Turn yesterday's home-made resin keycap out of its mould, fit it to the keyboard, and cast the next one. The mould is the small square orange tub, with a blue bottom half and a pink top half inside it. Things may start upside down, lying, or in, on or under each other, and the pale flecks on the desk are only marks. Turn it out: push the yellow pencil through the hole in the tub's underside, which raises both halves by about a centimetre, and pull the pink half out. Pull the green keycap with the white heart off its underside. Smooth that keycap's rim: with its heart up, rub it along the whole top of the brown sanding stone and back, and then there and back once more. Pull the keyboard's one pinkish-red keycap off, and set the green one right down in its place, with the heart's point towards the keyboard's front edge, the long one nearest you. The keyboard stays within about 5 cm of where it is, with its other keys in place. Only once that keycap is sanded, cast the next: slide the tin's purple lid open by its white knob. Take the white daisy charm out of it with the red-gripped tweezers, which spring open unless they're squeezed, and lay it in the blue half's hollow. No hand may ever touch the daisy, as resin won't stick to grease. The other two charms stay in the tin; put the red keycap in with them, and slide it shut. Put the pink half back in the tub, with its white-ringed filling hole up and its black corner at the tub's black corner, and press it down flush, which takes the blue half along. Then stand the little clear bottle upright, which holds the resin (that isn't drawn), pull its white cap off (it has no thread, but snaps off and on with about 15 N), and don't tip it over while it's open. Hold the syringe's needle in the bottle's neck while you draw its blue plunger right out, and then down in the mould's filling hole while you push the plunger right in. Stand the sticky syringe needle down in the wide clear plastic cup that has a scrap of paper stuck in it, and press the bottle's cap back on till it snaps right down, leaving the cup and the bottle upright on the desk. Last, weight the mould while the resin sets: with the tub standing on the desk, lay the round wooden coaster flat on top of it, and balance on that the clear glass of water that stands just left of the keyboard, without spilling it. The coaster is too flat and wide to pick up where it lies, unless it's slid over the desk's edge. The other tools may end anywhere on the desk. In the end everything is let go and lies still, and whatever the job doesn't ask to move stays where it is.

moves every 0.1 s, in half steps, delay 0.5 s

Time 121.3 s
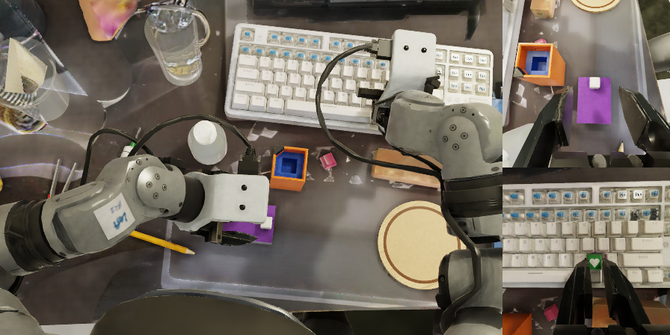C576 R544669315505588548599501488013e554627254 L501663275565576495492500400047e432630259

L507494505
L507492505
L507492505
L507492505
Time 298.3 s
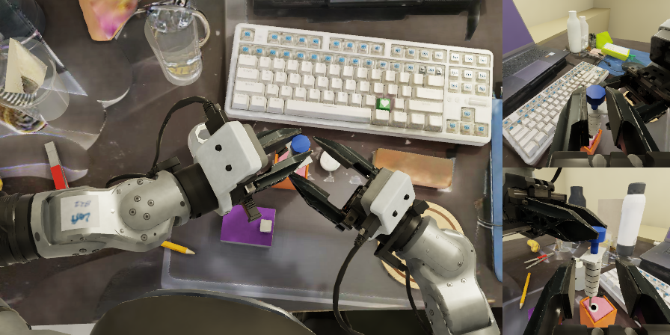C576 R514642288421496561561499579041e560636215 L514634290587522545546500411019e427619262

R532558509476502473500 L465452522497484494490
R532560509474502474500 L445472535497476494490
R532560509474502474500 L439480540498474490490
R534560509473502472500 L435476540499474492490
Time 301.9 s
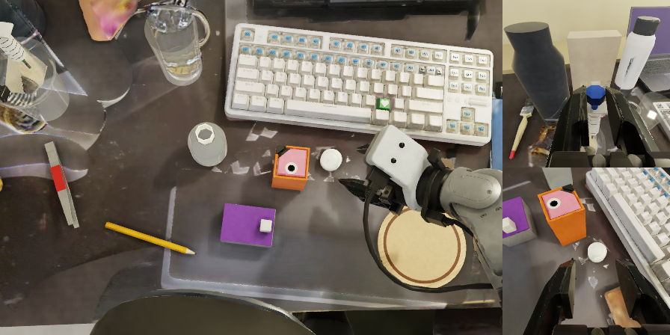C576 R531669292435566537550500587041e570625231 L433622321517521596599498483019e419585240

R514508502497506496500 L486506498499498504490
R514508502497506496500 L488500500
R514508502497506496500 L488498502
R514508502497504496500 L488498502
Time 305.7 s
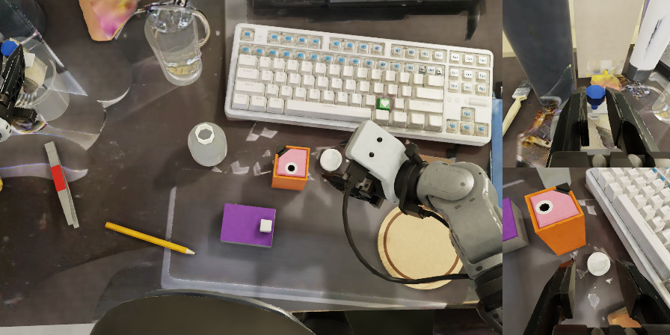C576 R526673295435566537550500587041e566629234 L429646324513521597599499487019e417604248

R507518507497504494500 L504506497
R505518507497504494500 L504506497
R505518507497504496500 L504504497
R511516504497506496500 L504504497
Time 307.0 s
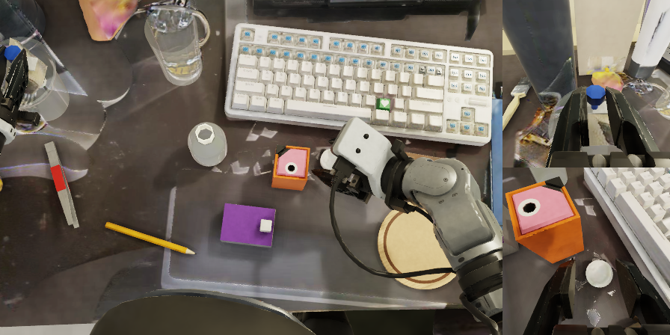C576 R523677297435566538550500586041e564631237 L429649324513521597599499487019e417607249

R512510502497504496500
R510508502
R506504501
R504502501
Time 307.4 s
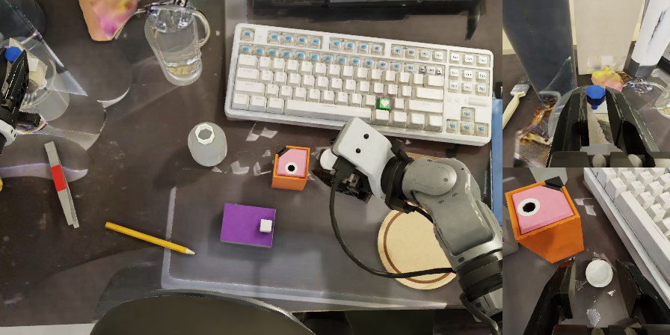C576 R523677297435566538550500586041e564631237 L429649323513521597599499487019e417607249

R502502502
hold
R504502501
R504502501
R504502501
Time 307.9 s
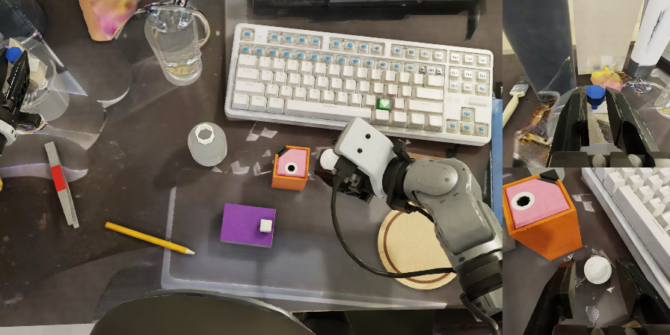C576 R524678297436567538551501586041e564631237 L429649323513521597599499486019e417607249

R502502502
R504502501
hold
R502502502500500498460
R502502502500500498460
R502502502500502498473
R502504500500502500474
R502502500500500500474
R502502498500500500474
R502504498
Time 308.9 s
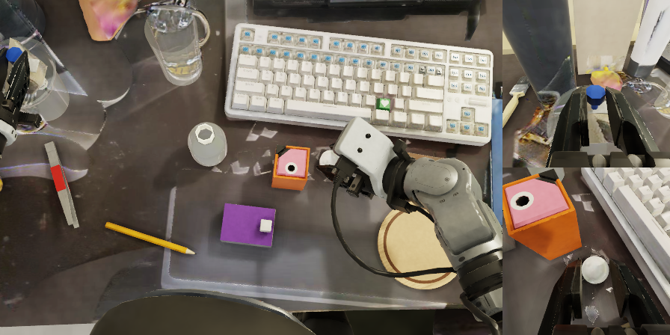C576 R524677297436567538551501586027e564631237 L429649323513521597599499486019e417607249

hold
R499460496
R495416497
R477384495500496500490
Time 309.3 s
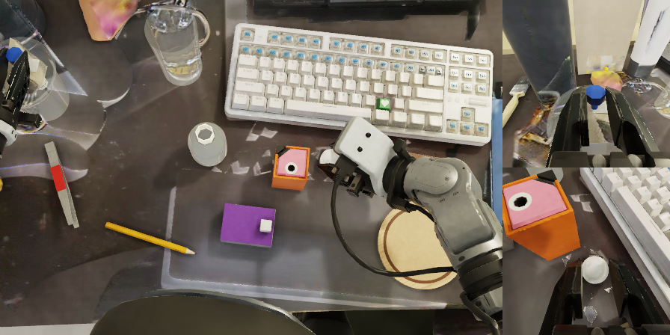C576 R525677297436567538552500586027e564630237 L429649323513521597599499486019e417607249

R459380494500492502490
R439414495500494502490
R427448497498496502490
R425470501
R423486502498496500490
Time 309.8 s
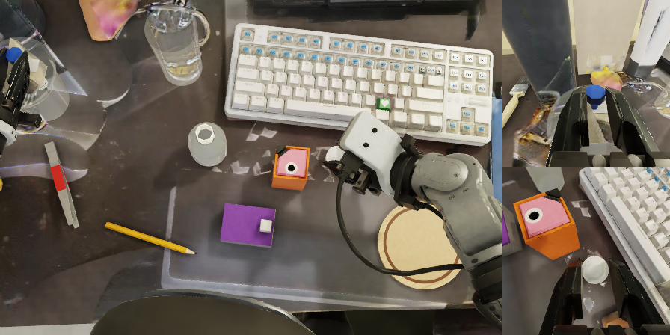C576 R526672297438568538552500585027e566628236 L429649323513521597599499486019e417607249

R423498500
R427502501
R451502499
R462504500498498498490
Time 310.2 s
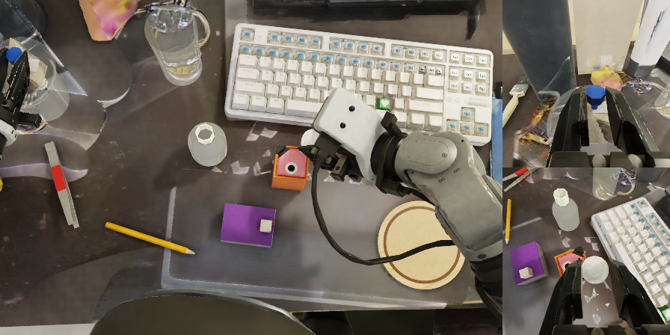C576 R514655298435567537549499587027e566625243 L429649323513521597599499486019e417607249

R464504501
R462502504
R472506504
R478504503
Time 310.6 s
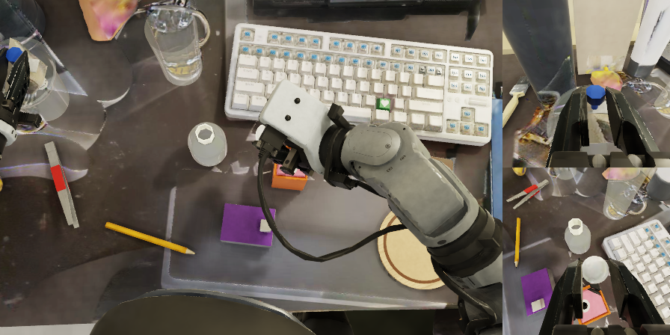C576 R501653299434567535547500588027e558627250 L429649323513521597599499486019e417607249

R482504503
R484504502
R484504502
R484502502
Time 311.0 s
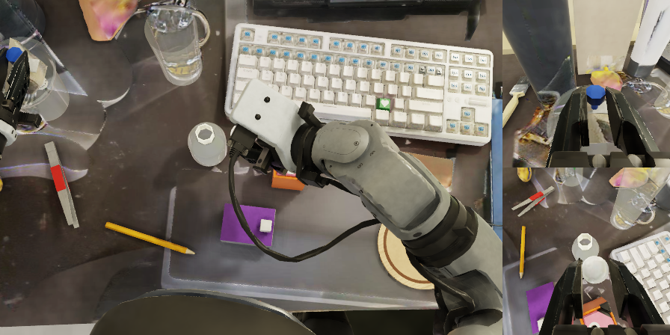C576 R494653299433566534546500589027e554628253 L429649323513521597599499486019e417607249

R484502504
R490502503
R496504503
hold
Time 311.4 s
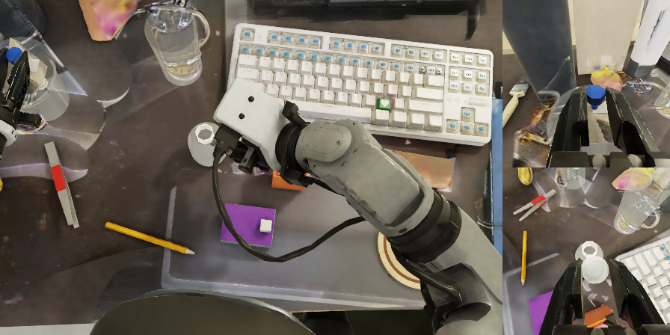C576 R491653299434567534546501589027e551629254 L429649323513521597599499486019e417607249

hold
hold
hold
hold
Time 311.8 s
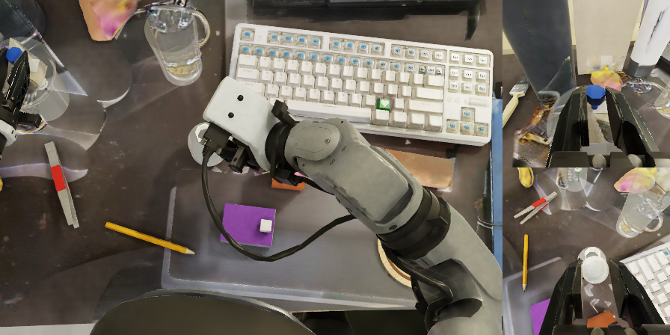C576 R489654299434567534546501589027e549629255 L429649323513521597599499486019e417607249

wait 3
R491500505502498502490
R481500509
R477500512
R481502509
R487502506
R491506505500500502490
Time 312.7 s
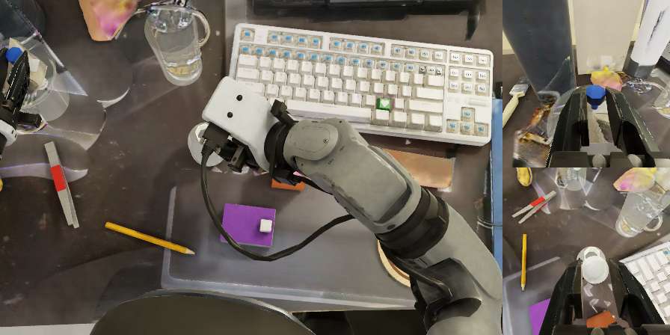C576 R489654300434567534546500589027e548629256 L429649323513521597599499486019e417607249

R491510505
R489512506
R492510503
R496506501
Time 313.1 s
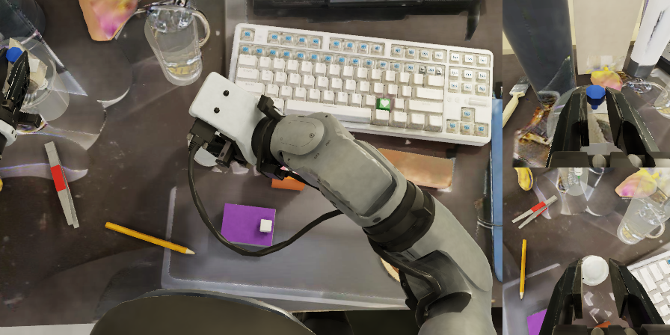C576 R485654301433567534545500589027e546629257 L429649323513521597599499486019e417607249

hold
hold
hold
hold
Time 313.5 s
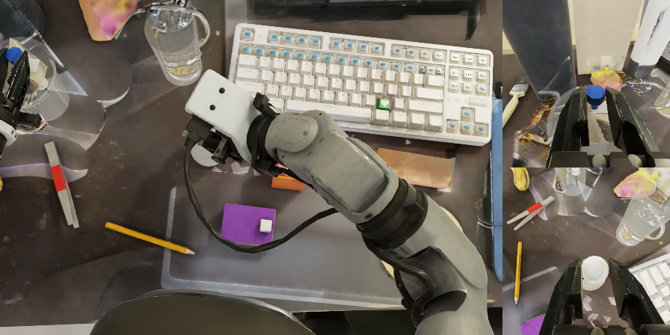C576 R484656302433566534546500589027e545629257 L429649323513521597599499486019e417607249

hold
hold
hold
R499504496
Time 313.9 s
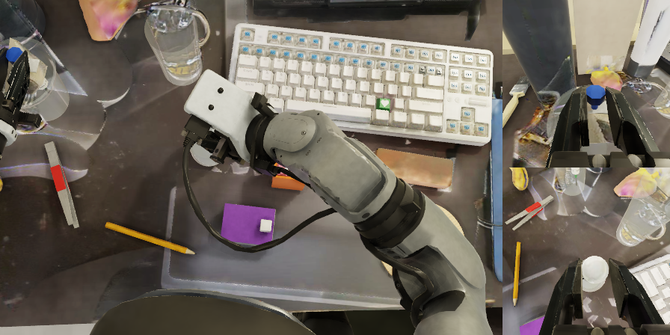C576 R484656303433566535546499589027e545629257 L429649323513521597599499486019e417607249

R497508492
R497510494
R497512496
R498510500
R498512500
R508524497497502496490
R515536492493504493490
R520548487488506490490
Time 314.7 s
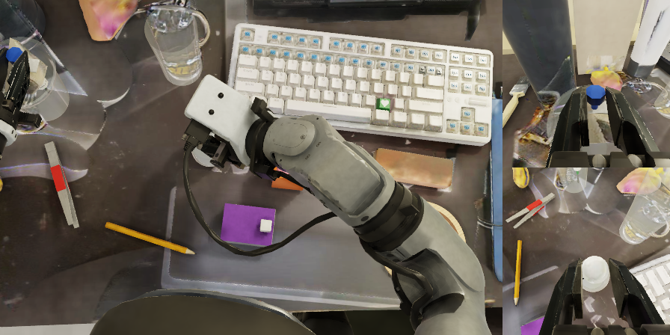C576 R483658302433566534546500589027e545630256 L429649323513521597599499486019e417607249

R526556484484506488490
R527562480482506487490
R531566477481506483490
R533564477481506483490
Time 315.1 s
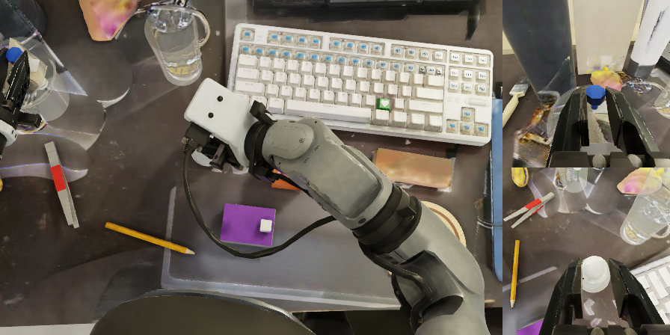C576 R483659302433565535546500589027e545631256 L429649323513521597599499486019e417607249

R533562477481506483490
R531554479481506485490
R531554479481506485490
R520534485488504490490
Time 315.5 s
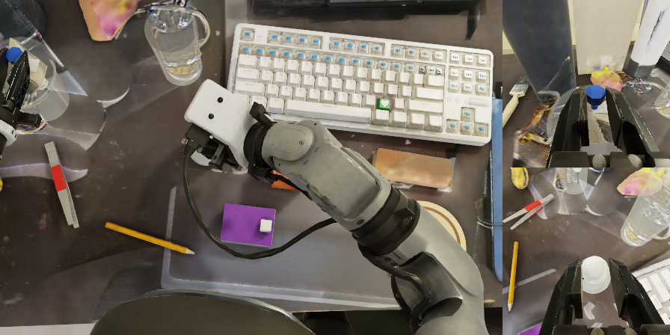C576 R482660302432564535546500589027e545631255 L429649323513521597599499486019e417607249

R511512490495502495490
R503500495498500498490
R497490496500498500490
R500494498
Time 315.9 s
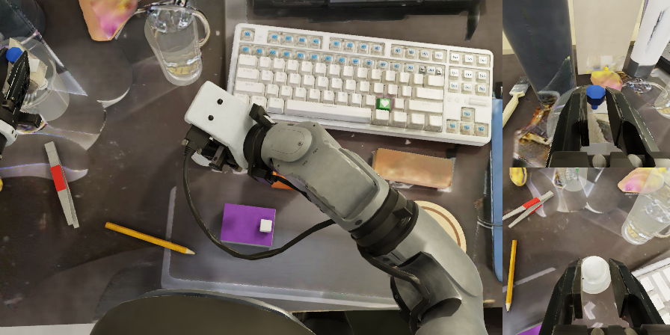C576 R482661302432564535546500589027e545632255 L429649323513521597599499486019e417607249

R500496498
hold
hold
hold
hold
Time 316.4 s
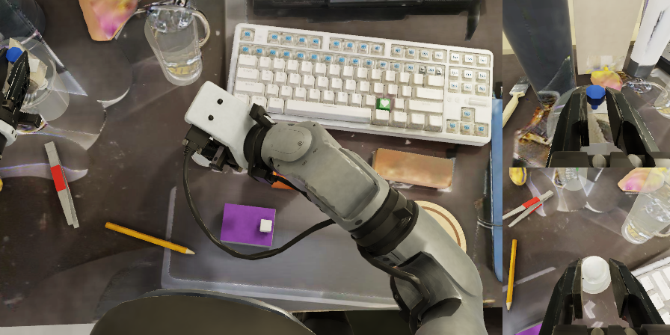C576 R483661302432565535546500589027e545632255 L429649323513521597599499486019e417607249

hold
hold
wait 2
R500498500502500500534 L500500500500498500540
R500498500502500500534 L500500500500498500540
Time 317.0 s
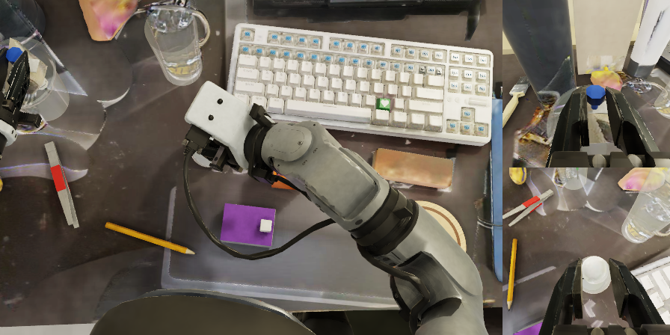C576 R483661302433566534546500589027e545631255 L429649323513521597599499486019e417607249

R500498502502500502528 L500500500500500500540
R500500502500500502509 L500500500500502500524
L500500500500500500510
hold
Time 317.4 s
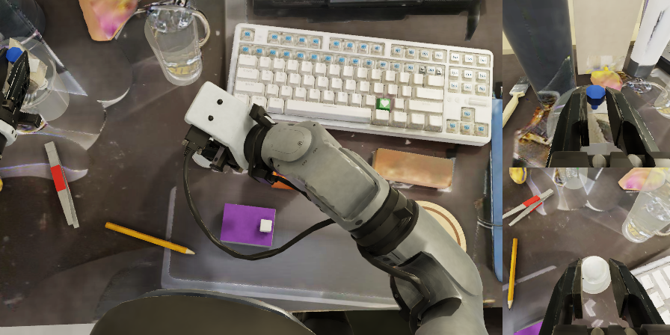C576 R483661301433566534546500589029e545631255 L429649323513521597599499487022e417607249

hold
hold
hold
R502504502
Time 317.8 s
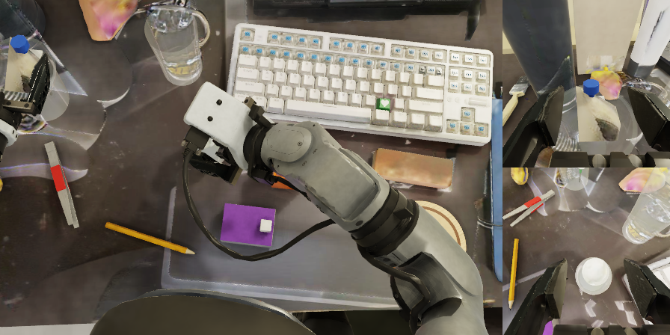C576 R483661301432565534545500589059e545631255 L429649323513521597599499487068e417607249

hold
R519480491498504498500
R536456482
R545438475498504500500
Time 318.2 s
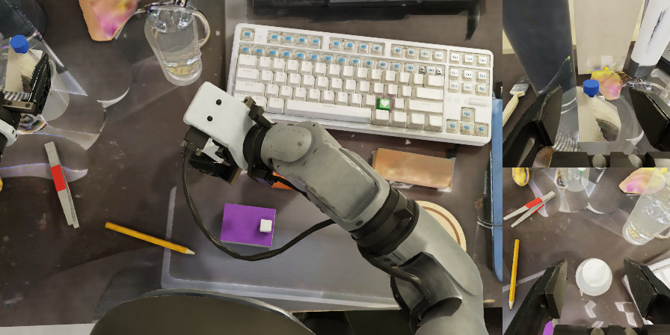C576 R482660301432565534545500589059e545631255 L429649323513521597599499487069e417607249

R544442473496510503500 L503476481500502500500
R553456474492520503500 L506454463
R555466477490522503500 L511446454500506500500
R556476481490524503500 L546466467500514498500
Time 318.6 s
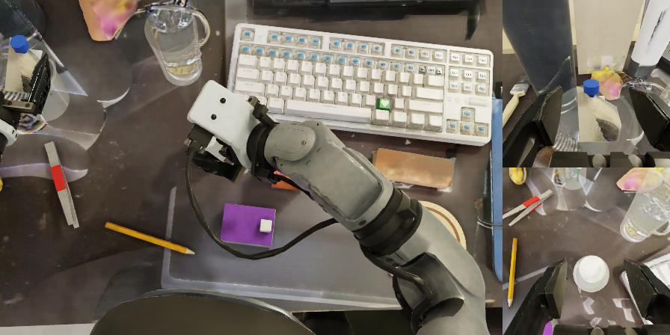C576 R484660302433566535546500589059e545631255 L429649323513521597599499487069e417607249

R554484484490526502500 L570482479500518498500
R552488482490526502500 L585492487500522498500
R550490480490524500500 L586504491502522500500
R549494476488522498500 L585514497504522499500
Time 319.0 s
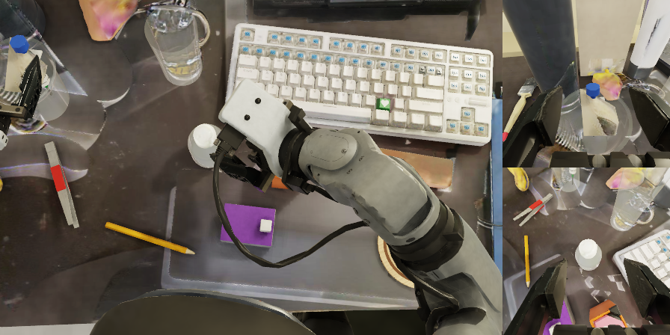C576 R494651298436566538554504584059e550631253 L428644320512520597599500487069e416602247

R545500475484522500500 L585524497502522500500
R549506474482522501500 L575530499502520502500
R553510476484524498500 L573540499502520502500
R554510480485524496500e554470468 L569544500504520501500
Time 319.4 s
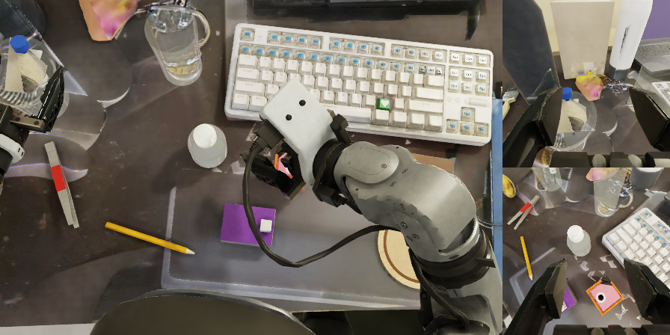C576 R504648296443568546567507574059e552632250 L439640316522520595597499478069e416599246

R552514480485524496500e553466464 L565548500504518501500
R554522480483524496500 L563552501505518503500
R545524477486520498500 L559552499503516504500e521562507
R556530479487522494500 L538532498503510504500e512540500
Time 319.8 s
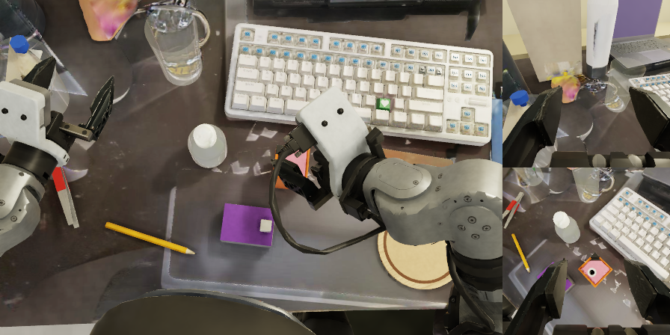C576 R513648293451573549578510562059e558630246 L453645315534519592594498466069e417605249

R564534482488524490500e530474459 L515506504504504501500
R564536484488522490500e530470461 L505492505
R562542484488520488500 L506494501
R554550482489518492500 L508494501
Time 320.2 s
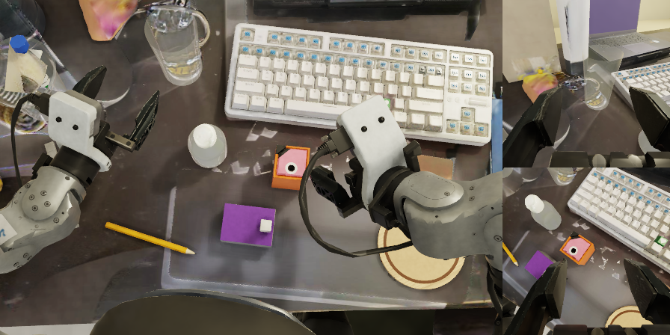C576 R524651290462579549587512548059e566625240 L465654315543517589590498457069e420615252

R560550483488518488500 L508496501
R551534490492514489500 L506496501
R542526494495510491500 L508496499
R539528492495510491500 L508494499
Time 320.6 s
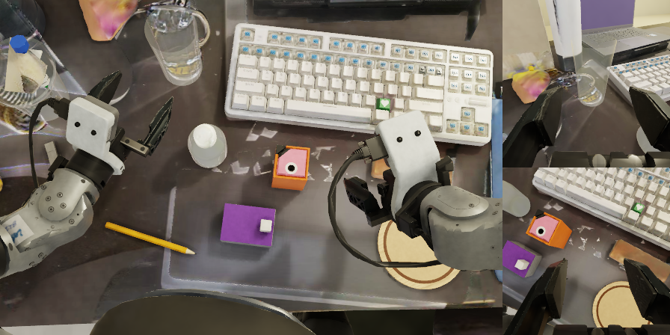C576 R535657287474584547593509534059e571622234 L467657315545517588589500455069e421620252

R539528492493510491500 L508494499
R533524493495510493500 L508496499
R527522492493508495500 L506496501
R523520490495506495500 L506496501
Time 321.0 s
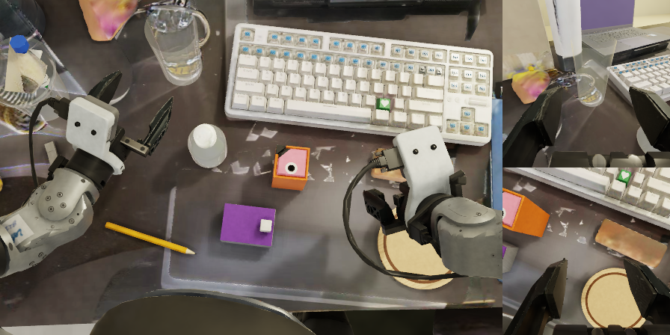C576 R543664284482588544596507527059e572623229 L467657315545517588589500455069e421620252

R521518493495504497500 L506496501
R519518491495504497500 L506496499
R521518491495506495500 L508494499
R521516491495506495500 L506496499
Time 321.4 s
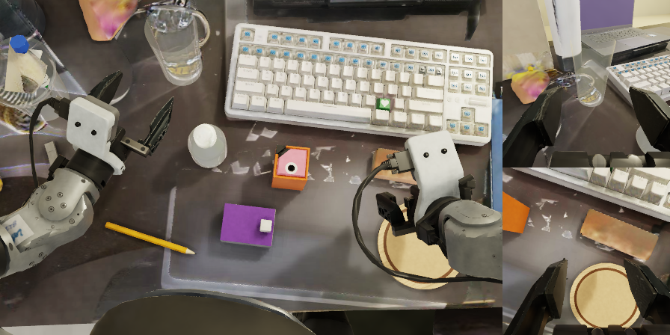C576 R547667283487589543597504522059e572623228 L467657315545517588589499454069e421620252

R515512492495504497500e506490497 L506496499
R511508494e506490499 L506496499
R507506493 L506496499
R501504496 L506496499
